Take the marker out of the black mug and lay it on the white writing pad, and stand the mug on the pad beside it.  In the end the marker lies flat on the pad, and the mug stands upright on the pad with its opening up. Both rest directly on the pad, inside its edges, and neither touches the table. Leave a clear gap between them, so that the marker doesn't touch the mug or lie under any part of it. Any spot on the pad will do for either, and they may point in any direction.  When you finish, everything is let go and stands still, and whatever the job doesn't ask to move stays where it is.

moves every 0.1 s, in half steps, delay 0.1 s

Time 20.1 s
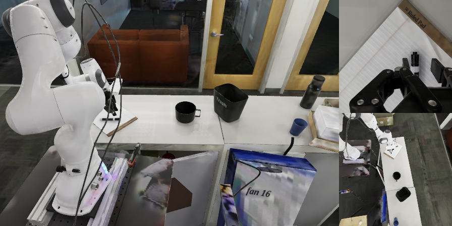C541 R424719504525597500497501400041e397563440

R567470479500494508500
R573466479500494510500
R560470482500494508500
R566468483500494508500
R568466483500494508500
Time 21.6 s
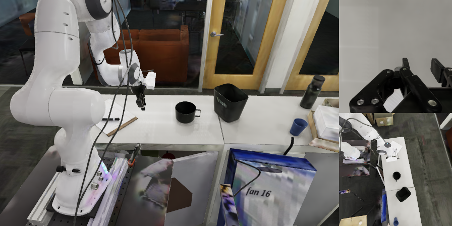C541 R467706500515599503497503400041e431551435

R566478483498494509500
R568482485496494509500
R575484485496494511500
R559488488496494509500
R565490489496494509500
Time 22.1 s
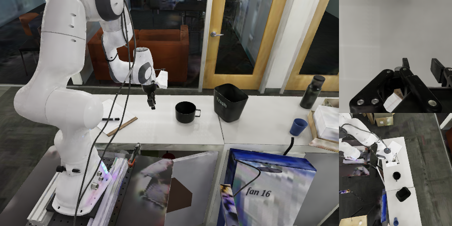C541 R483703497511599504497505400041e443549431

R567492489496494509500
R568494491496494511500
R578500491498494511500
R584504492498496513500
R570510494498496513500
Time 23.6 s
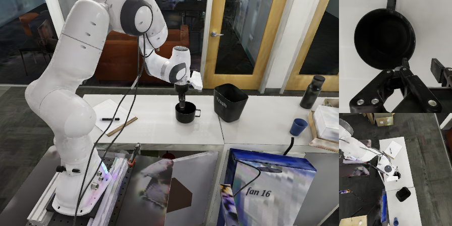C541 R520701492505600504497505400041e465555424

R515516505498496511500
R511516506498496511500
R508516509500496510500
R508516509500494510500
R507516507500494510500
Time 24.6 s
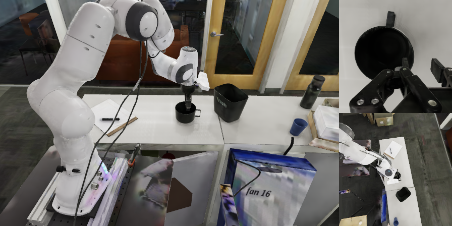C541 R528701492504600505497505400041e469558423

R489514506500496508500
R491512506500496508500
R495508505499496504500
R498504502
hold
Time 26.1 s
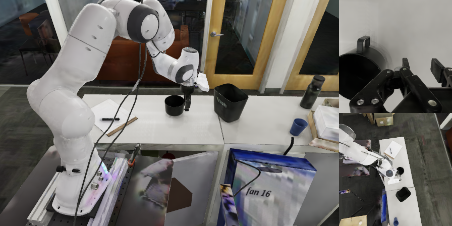C541 R525703494500600504501504400041e468560425

R440508567
R439512571
R444516568500506500500
R456530557500506500500
R468542547500508500500
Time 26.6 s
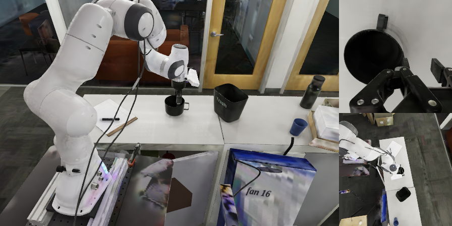C541 R513704505500600504502504400041e464561430

R484554532500508500500
R496562521500508500500
R505550513500506498500
R509548513502506498500
R511542512504506497500
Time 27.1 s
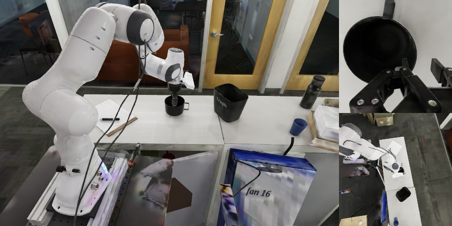C541 R509711508498600503502503400041e464567434

R511534512503506495500
R511532512503506495500
R511530512505506495500
R513530514505506495500
R511524512505506495500
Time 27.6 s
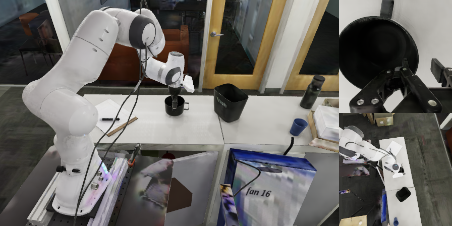C541 R509717508498600502501502400041e465571436

R511524512505506495500
R511524512505506495500
R511520512505504495500
R511518512505504495500
R511516512505504495500
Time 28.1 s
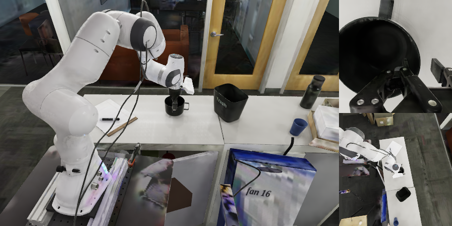C541 R509719509498600502501502400041e465573436

R511514512505504495500
R510512510503504495500
R510510510503504495500
R510508510503504495500
R510508508503504495500
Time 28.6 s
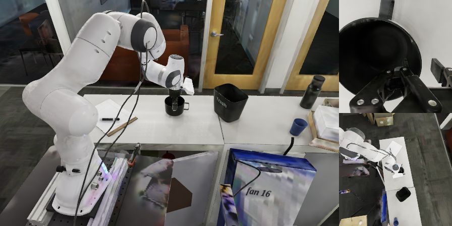C541 R509720509498600503501503400041e465574437

R510508508503504495500
R507508507503504495500
R507506505
R505504503
hold
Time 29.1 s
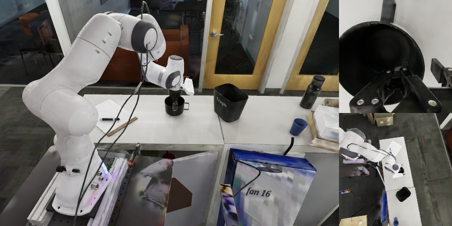C541 R510721510499600504499504400041e466575437

hold
hold
hold
hold
hold
R498500498500500500460
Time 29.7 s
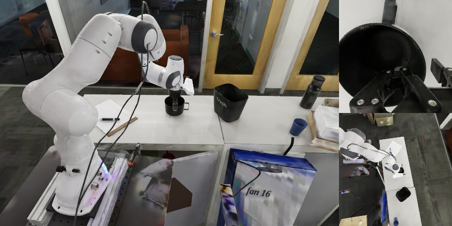C541 R510721510500600504499504400041e466575437

R498500498500500500460
R498500498500500500463
R498500498500500500472
R498500498500500500481
R498500498500500500490
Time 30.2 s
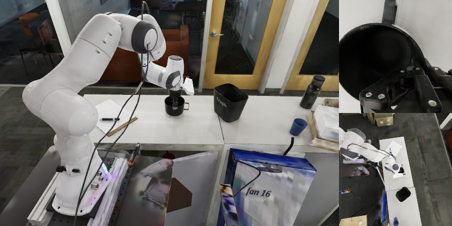C541 R510721510500600504499504400008e466575437

R500498498500500500495
R500498498500500500495
R500498498500500500495
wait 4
R498478498
R498458498
R469436500
R441418501
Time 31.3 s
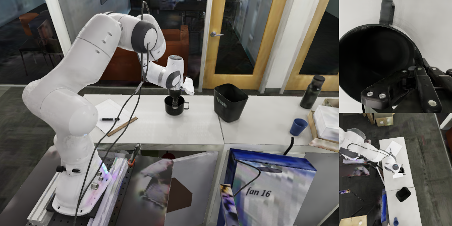C541 R510719511501600505499505400006e464573437

R413428501
R394446498
R387466496
R413480493
R419486491
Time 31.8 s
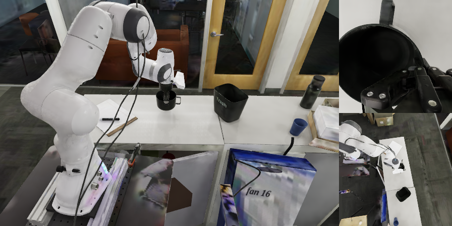C541 R495712513500600504499504400006e459565436

R421486493
R414484497
R428482498
R423480501
R420480499
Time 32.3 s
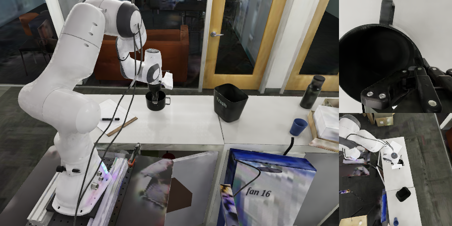C541 R479713513500600504500504400006e451562438

R413480501
R429480500
R425480500
R423480501
R416482500
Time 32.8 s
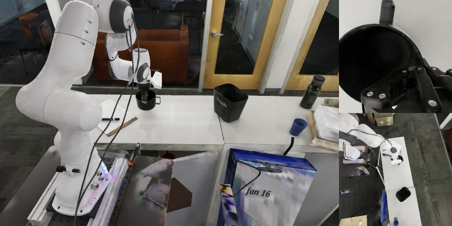C541 R463712514500600504499504400006e444560439

R431482499
R427482500
R425482502
R419482502
R433484503
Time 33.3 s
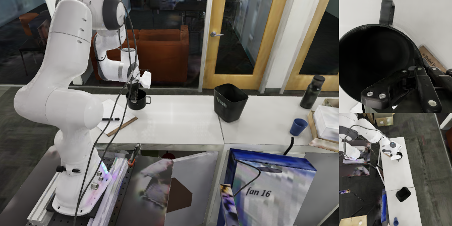C541 R448712514499600504499504400006e438558440

R429484502
R427484504
R421484503
R413482505
R411482505
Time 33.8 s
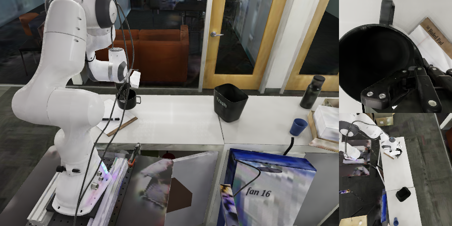C541 R432711515499600504499504400006e430558441

R422482505
R423484505
R425484504
R444484505
R442486507
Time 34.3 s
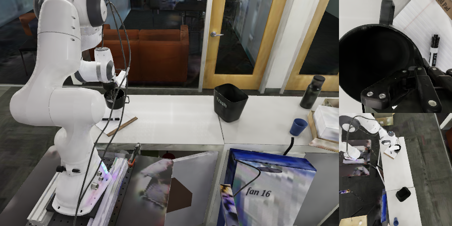C541 R416711516499600504500504400006e423557441

R439486510
R460486512
R460496514
R464504515
R474506515
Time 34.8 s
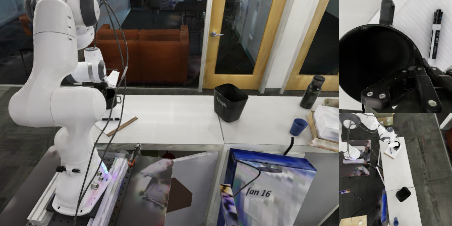C541 R404711515499600504499504400006e417557441

R481520516
R489528516
R495534517
R500528518
R502526520
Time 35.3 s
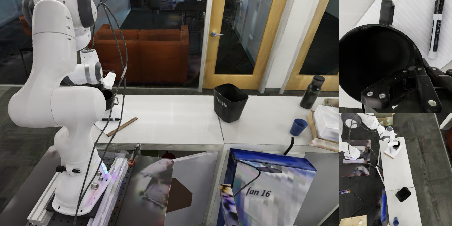C541 R400713515499600503499503400006e414559442

R504524520
R504522520
R504522520
R504522520
R504522520
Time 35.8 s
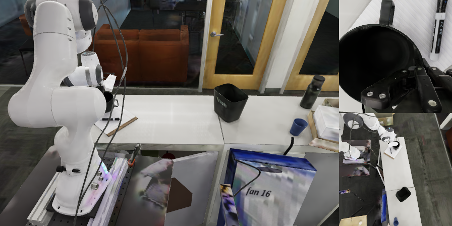C541 R400717515499600503499503400006e414562444

R504518520
R504512520
R504508520
R504504520
R504504520
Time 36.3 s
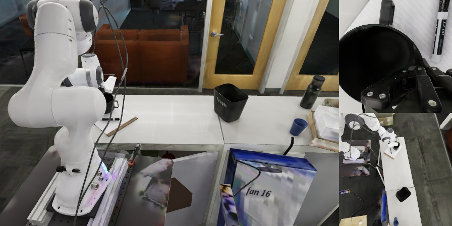C541 R400719515499600503499503400006e413564445

R503504516
R502504510
R503504504
hold
hold
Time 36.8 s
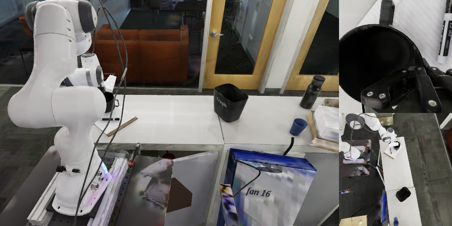C541 R400719518500600505499505400006e412565445

R501502496
R501502496
R501502496
R501502496
R501502496
R501502496
R501502496
R501502496
R501502496
R501502496
R501502496
R501500496
R501500496
R501500496
R501500496
R501500496498500500535
R501500496498500500535
R502500498500500500533
R499496506502500502524
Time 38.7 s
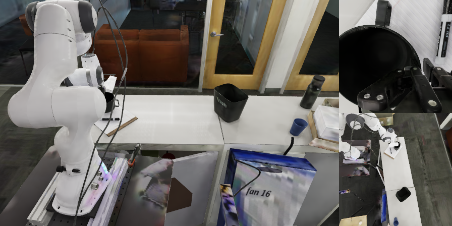C541 R400720517501600503499503400020e412565445

R496492509504500501516
R496490509504500501507
R496490509
R496492509
R495492507
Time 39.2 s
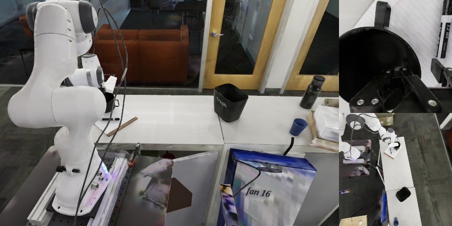C541 R401720517501600503499503400041e413565445

R496494503
R496496501
R498498498
R497498496
R499480494498500500514
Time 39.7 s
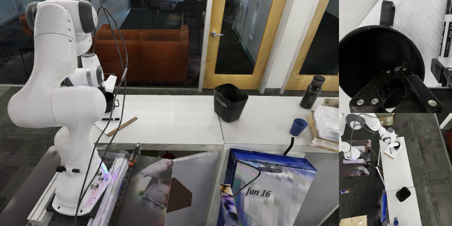C541 R400720518500600505499505400041e413565445

R499462494498500500514
R501438494498500500532
R502420489498500500524
R503414485496500499534
R504416481494500499527
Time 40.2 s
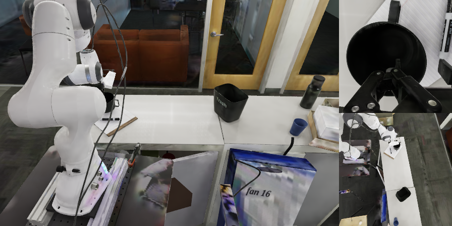C541 R399712520500600507499507400065e413560443

R506428478494500499518
R506440478492500500510
R506456478492500500500
R506466480492500500500
R505480483494500499500
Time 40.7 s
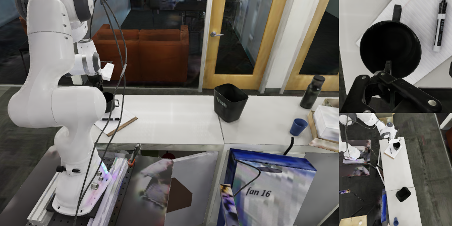C541 R399699520500600507499507400088e414552437

R505490483494500499500
R505496483494500499500
R503500485494500499500
R504500487494500499500
R502498489
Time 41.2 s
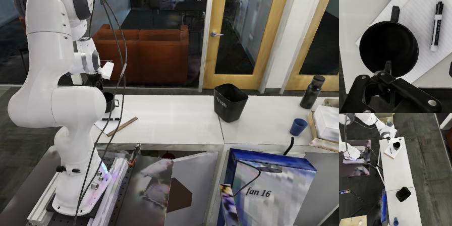C541 R400699518500600506500506400088e414551435

R503498493
R502496498
hold
hold
hold
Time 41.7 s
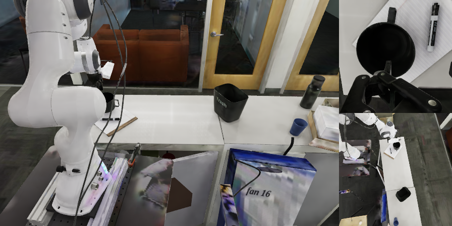C541 R400698517500600504499504400088e415550435

hold
hold
hold
hold
hold
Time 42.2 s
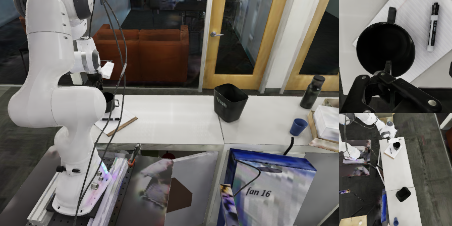C541 R400698517500600504499504400088e415550435

hold
hold
hold
hold
hold
